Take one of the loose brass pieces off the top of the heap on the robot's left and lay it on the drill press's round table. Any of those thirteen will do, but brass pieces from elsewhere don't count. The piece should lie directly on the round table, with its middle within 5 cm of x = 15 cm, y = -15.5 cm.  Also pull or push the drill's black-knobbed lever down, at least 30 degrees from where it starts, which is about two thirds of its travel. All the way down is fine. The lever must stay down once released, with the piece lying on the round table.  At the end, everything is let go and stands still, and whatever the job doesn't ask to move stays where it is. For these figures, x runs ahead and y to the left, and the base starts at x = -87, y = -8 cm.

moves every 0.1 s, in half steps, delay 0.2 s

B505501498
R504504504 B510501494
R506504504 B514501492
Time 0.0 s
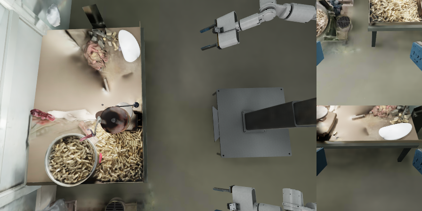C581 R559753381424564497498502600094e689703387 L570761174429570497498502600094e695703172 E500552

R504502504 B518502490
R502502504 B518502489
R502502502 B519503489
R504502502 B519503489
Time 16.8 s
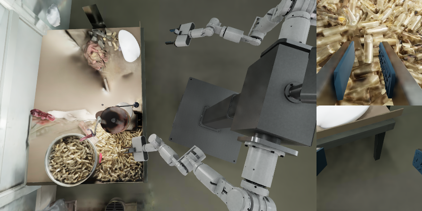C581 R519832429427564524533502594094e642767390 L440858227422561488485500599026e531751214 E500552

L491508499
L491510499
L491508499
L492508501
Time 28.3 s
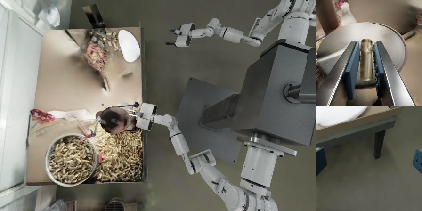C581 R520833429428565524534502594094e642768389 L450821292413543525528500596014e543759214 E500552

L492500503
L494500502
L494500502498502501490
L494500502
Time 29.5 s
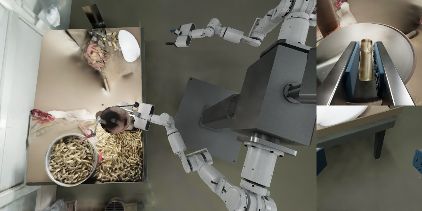C581 R520833429428565524534502594094e642768389 L446823292413543525528501596014e538757216 E500552

L496500501
hold
hold
hold
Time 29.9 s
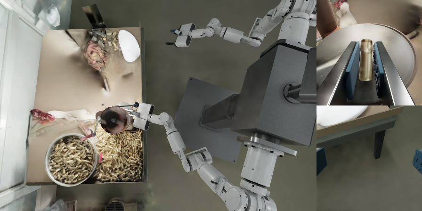C581 R520833429428565524534502594094e642768389 L445823292413543525528501596014e538756217 E500552

hold
L500500500500500500514
L500500500500500500514
L500498500502500499511
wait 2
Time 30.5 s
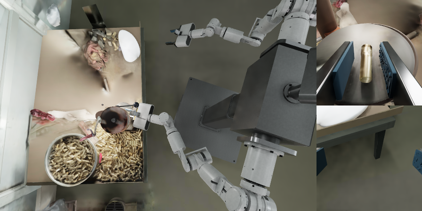C581 R520833429428565524534502594094e642768389 L445823293413543525529501596027e538756217 E500552

hold
L509496497
L521492495
L525490493
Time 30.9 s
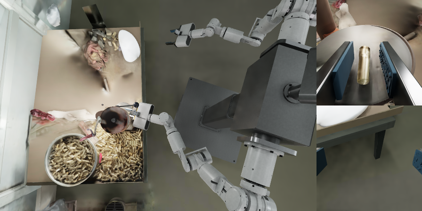C581 R520833429428565524534502594094e642768389 L445822293413543526529500596027e538756217 E500552

L524492491
L523492492
L523492494
L525494493
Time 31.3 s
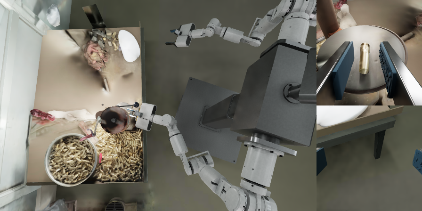C581 R520833429428565524534502594094e642768389 L450820292413543526529500596027e541759212 E500552

L527494492
L527492492
L525494493
L525494493
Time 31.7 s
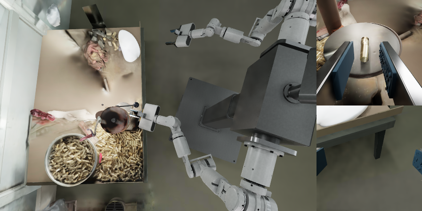C581 R520833429428565524534502594094e642768389 L455818290413543526529500596027e544761209 E500552

L527492492e531512491
L523494494e532512495
L522492496499498498500
L521486499
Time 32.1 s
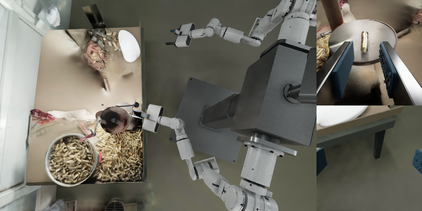C581 R520833429428565524534502594094e642768389 L461817289413543526529500596027e548763205 E500552

L522484501501498497500
L523486498
L523486498499500498500
L523484498
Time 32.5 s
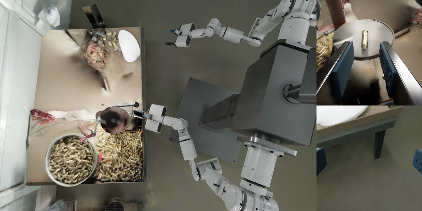C581 R520833429428565524534502594094e642768389 L465813288413544525527500596027e552765204 E500552

L523484498499500496500e527508499
L519488500e529506503
L514486504501498496500
L510478509
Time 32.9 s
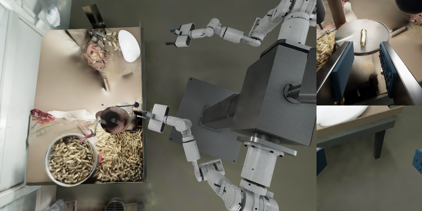C581 R520833429428565524534502594094e642768389 L470810288414545524528500596027e555766204 E500552

L508476512499498496500
L510476509498498494500
L510474509500500494500
L508476510498500494500
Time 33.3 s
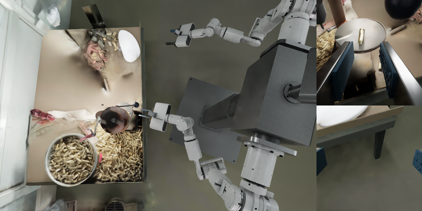C581 R520833429428565524534502594094e642768389 L472807289416549522526500597027e557766206 E500552

L508476510
L508478510501500496500
L502480512500498494500
L499478515498498494500
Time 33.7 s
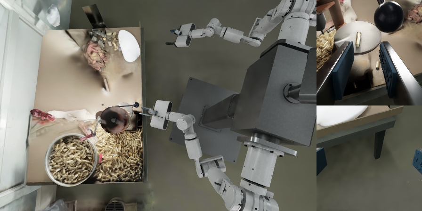C581 R520833429428565524534502594094e642768389 L474802291417552522526500597027e556765209 E500552

L498476518498500494500
L498478518498498494500
L498476518501498496500
L498478518501500496500
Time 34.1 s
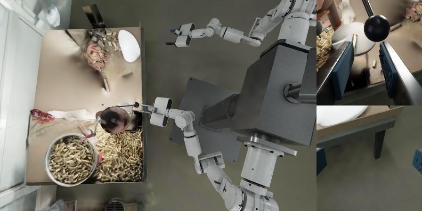C581 R520833429428565524534502594094e642768389 L474797295420556521525500597027e555764213 E500552

L499488509e479490512
L501496502e482494502
hold
hold
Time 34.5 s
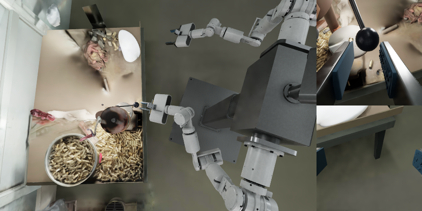C581 R520833429428565524534502594094e642768389 L474793298421558520524499597027e552762217 E500552

hold
L489504504500500500479
L479510505498498501479
L477512506498498501489
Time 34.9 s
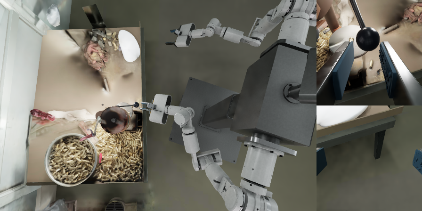C581 R520833429428565524534502594094e642768389 L474794298421558520524500597022e551762217 E500552

L487506505
L490510501e477492495
L485518501e474492492
L482520498
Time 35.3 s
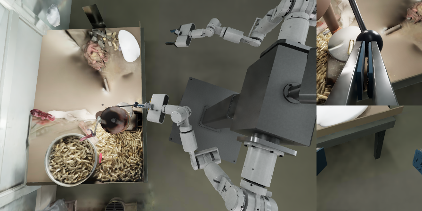C581 R520833429428565524534502594094e642768389 L470796298421558519523500597003e549761218 E500552

L489514500
L487512500
L481516500
L481518500
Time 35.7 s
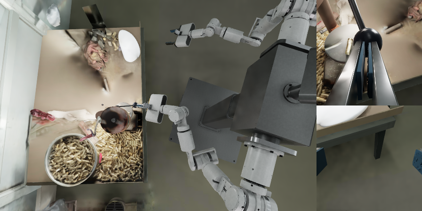C581 R520833429428565524534502594094e642768389 L468800299421558519524500597003e546760218 E500552

L487510500e482492496
L485510499e477490495
L478514499
L477514500
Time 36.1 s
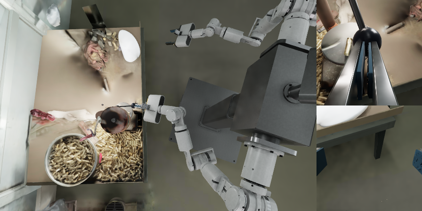C581 R520833429428565524534502594094e642768389 L464804299421559519524500597003e543759218 E500552

L482508498
L482506498
L478510499
L477510500
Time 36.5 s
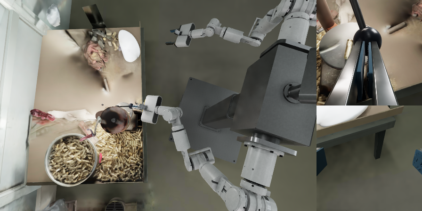C581 R520833429428565524534502594094e642768389 L460807298421559519524500597003e541757218 E500552

L485504501e480488498
L487504500e480488497
L482506498
L487502498
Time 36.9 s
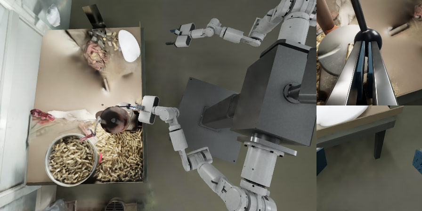C581 R519833429428565524534502594094e642768389 L456809298421558519523500597003e538756218 E500552

L506492498
L518486496
L513492495
L513492495
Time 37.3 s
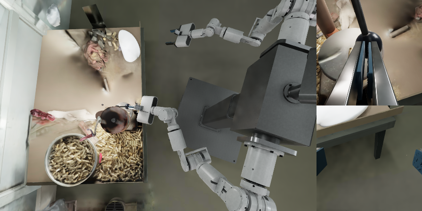C581 R519833429428565524534502594094e642768389 L455808298421558519523500597003e536755218 E500552

L520484495
L524484496
L520488495
L509494497
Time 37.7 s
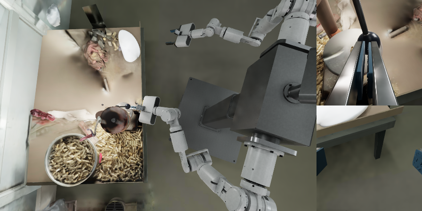C581 R519833429428565524534502594094e642768389 L458805297420558519523500597003e538756216 E500552

hold
hold
hold
L510492499500502500540
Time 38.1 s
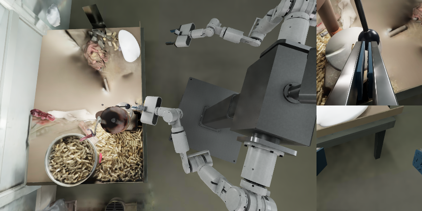C581 R519833429428565524534502594094e642768389 L460804296421558519523500597003e538757215 E500552

L520486495500500500540
L521484495499500498540
L522484496499500498540
L518486496500500500540e520510497
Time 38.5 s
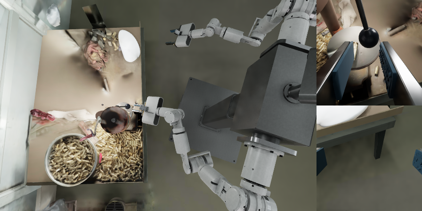C581 R520833429428565524534502594094e642768389 L463802296421558519524500597034e539758214 E500552

L518488496500500500540e525512498
L521486495500500500527
L521484495500500500513
L521484495
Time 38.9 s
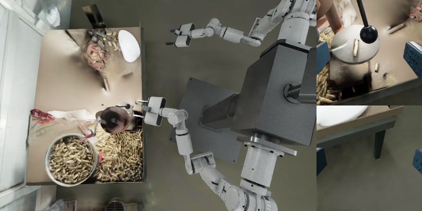C581 R520833429428565524534502594094e642768389 L467799295421558519524501597086e543759213 E500552

L518488496
L509494497
Le513504500
Le511504502
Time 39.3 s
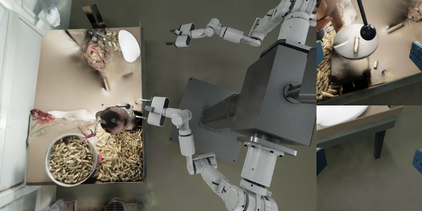C581 R520833429428565524534502594094e642768389 L471796294421558519524500597093e545760213 E500552

hold
hold
hold
hold
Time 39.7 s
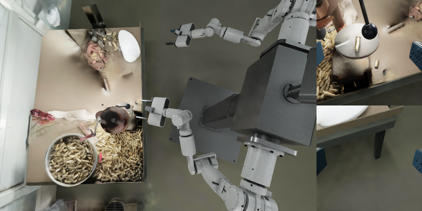C581 R520833429428565524534502594094e642768389 L471796293421558519524501597093e546761213 E500552

hold
hold
hold
hold
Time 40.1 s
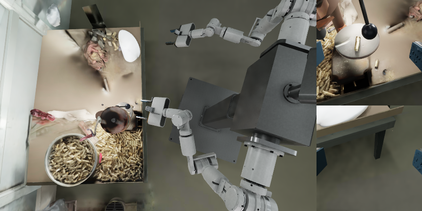C581 R520833429428565524534502594094e642768389 L471796293421558519524501597093e546761213 E500552

hold
hold
hold
hold
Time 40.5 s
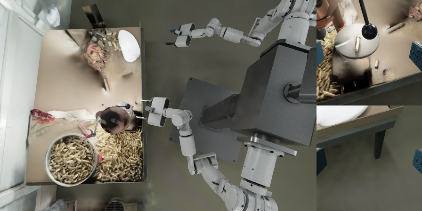C581 R520833429428565524534502594094e642768389 L471796293421558519524501597093e546761213 E500552

hold
hold
hold
hold
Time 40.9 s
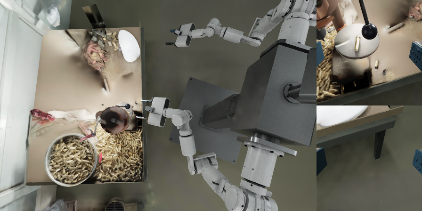C581 R520833429428565524534502594094e642768389 L471796293421558519524501597093e546761213 E500552

done
